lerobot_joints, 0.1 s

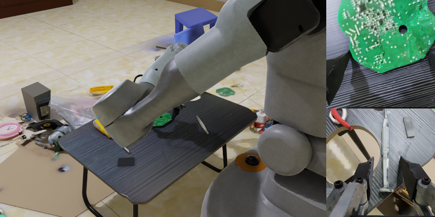R joints -42 50 12 80 5 -28 -54, 549 -238 11, 41 54 -74, 79 -61 0, 32. L joints 15 -58 43 -102 -112 36 -71, 454 37 4, 33 -10 -94, -27 -96 1, 92. Camera -274 767 658, 61 -62 -50, -71 -70 0
{"right_j1.pos": -42.0, "right_j2.pos": 49.7, "right_j3.pos": 12.0, "right_j4.pos": 79.8, "right_j5.pos": 5.3, "right_j6.pos": -27.7, "right_j7.pos": -54.3, "right_grip.pos": 35, "left_j1.pos": 15.2, "left_j2.pos": -58.3, "left_j3.pos": 42.5, "left_j4.pos": -102.2, "left_j5.pos": -111.8, "left_j6.pos": 36.1, "left_j7.pos": -70.8, "left_grip.pos": 100}

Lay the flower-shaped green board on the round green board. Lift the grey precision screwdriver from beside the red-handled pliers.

{"right_j1.pos": -41.9, "right_j2.pos": 49.6, "right_j3.pos": 11.8, "right_j4.pos": 79.8, "right_j5.pos": 5.2, "right_j6.pos": -28.1, "right_j7.pos": -54.4, "right_grip.pos": 0, "left_j1.pos": 15.2, "left_j2.pos": -58.2, "left_j3.pos": 42.7, "left_j4.pos": -102.1, "left_j5.pos": -111.6, "left_j6.pos": 36.4, "left_j7.pos": -70.3, "left_grip.pos": 57}
